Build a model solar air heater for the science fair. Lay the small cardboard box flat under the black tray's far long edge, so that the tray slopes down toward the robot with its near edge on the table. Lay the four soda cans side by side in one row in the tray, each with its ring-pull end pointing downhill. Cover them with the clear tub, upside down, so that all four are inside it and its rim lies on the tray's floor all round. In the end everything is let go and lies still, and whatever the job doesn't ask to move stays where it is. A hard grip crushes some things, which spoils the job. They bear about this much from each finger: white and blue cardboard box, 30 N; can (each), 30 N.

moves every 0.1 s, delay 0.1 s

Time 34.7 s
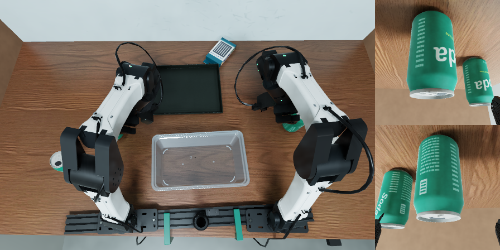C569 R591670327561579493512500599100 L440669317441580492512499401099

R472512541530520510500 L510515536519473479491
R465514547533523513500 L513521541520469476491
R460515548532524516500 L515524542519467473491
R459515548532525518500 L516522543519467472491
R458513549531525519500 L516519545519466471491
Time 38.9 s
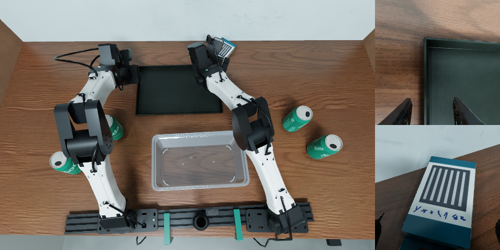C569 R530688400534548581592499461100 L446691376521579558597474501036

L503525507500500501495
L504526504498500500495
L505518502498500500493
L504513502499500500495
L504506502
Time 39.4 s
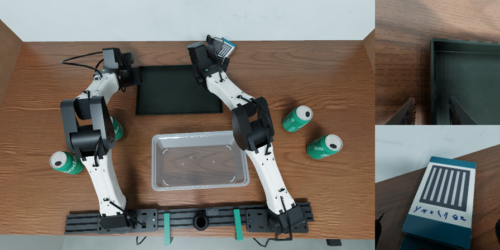C569 R530688400534548581592499461100 L446699379521579558597474501027

L504503501
L504502500499500501495
L504503500499500501495
L503503499499500501491
L503504498499500500491
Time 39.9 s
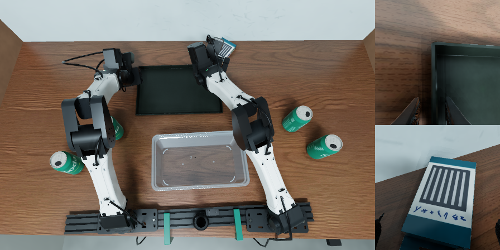C569 R530688400534548581592499461100 L446699380520578558597474501019

L503503498499500500492
L503503498499500500494
L503503498499500500495
L502503498499500500495
L501503498499500500495
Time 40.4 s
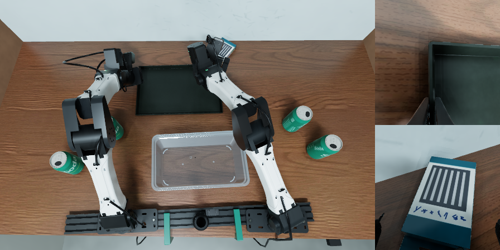C569 R530688400534548581592499461100 L447700380521579558597474501005

L501502498
L501502498
L501502499499500500506
L501499497
L501497495
L501497487
L501497479499501500500
L502497471
L502496466499503501500
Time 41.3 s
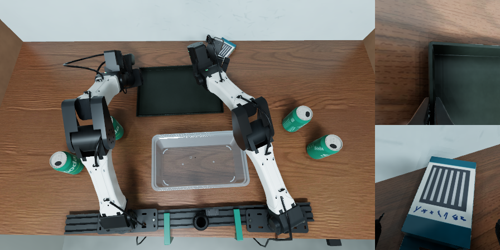C569 R530688400534548581592499461100 L447700376520578559596473503005

L501496463499504502500
L501496463499506502500
L500497466500506502500
L501496470500506501500
L501496475500506501500
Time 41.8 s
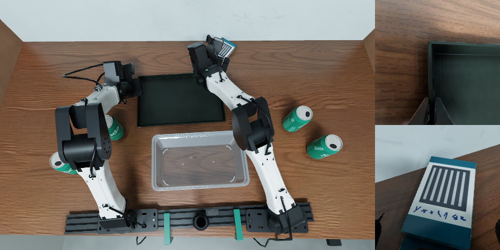C569 R530688400534548581592499461100 L448700365520579558596474503006

L500496479500506501500
L500496484501506501500
L499496488501505501500
L499496490501505501500
L499496491501505501500
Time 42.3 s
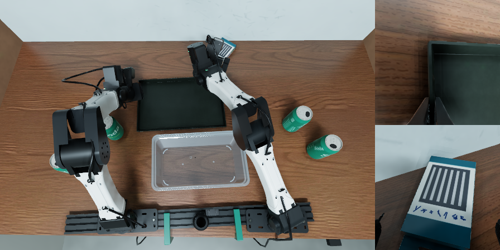C569 R530688400534548581592499461100 L448700362520579557597474502006

L499496491501505501500
L499496491501505501500
L499496494501505501500
L500496497501503501500
L500496499
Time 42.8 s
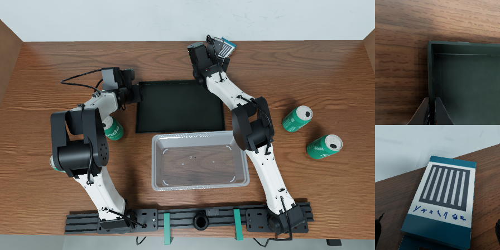C569 R530688400534548581592499461100 L448700360522579557597474498006

L500496500
L499496501
L499496501
L499496502
L499496502
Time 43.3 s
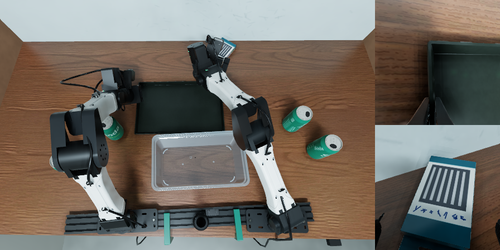C569 R530688400534548581592499461100 L448700359522580556597475497006

L499496502
L500496502
L499496502
L499496502
L499496502
R502509505 L499496502
R504519510 L499497502
R504526513 L500497502
R505533514 L500497502
R507528512 L499497502
R506519512 L500497502
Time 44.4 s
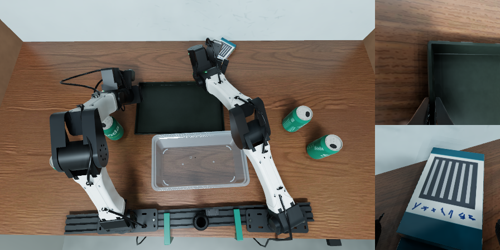C569 R531696403534549580592498462100 L448700359522580556597475497006

R504508509 L500497502
R504504507 L499498502
R507503502 L500498502
R512504499 L500498502
R514507496 L499498502
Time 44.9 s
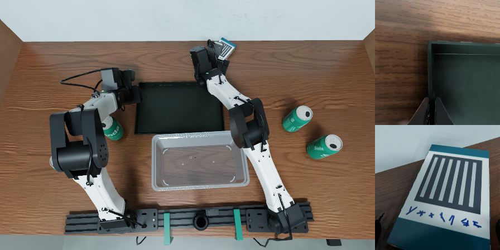C569 R533700404534548581592499462100 L448700359522580556597475497006

R513494498 L500498502
R511494499499500500495 L500498502
R510495500499501500495 L500498502
R509495500499501500493 L500498502
R509495501499501500493 L500498502
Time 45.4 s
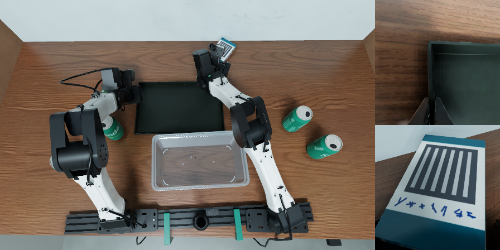C569 R533700403532548581593500463095 L448700359522580556597475497006

R509495501499502499493 L500499502
R509495500500502499493 L500498502
R509495501500502499493 L500499502
R508495501500502499493 L500499502
R505495501501501500493
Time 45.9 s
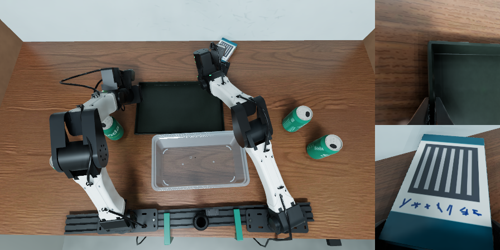C569 R535700403533549581593499463084 L448700359522580556597475498006

R503495501501501500495 L500499502
R501496500501501500495 L500499502
R499485496501500500506 L500499501
R499474491 L499499502
R487459486501497500500 L499499501
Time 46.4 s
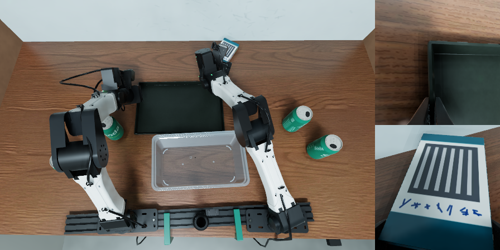C569 R537700402534551579592497462084 L448700359522580556597474498006

R473445484502493501500
R447447489504486502500
R423457492503479503500
R405475490501473503500
R399483490500470503500
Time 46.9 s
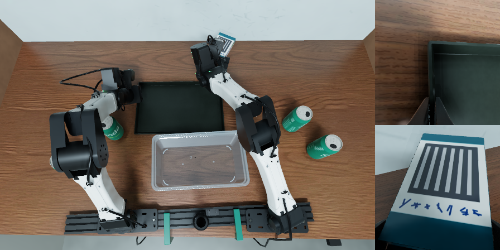C569 R524686396524551582597496475084 L448700359522579557597474498006

R408492491501472504500
R418506491501474503500
R441528493499481502500
R459543495498487501500
R474538497498492500500
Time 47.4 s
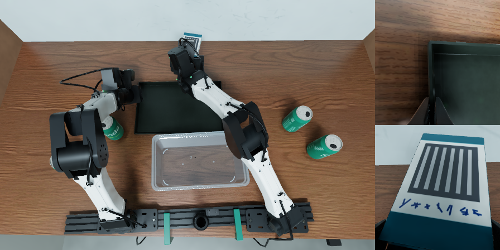C569 R499686393501551586600499500084 L448700359522579557597474498006

R481525498499494501500
R483513498500495502500
R483510498500495502500
R484511497499496501500
R484511497499496501500
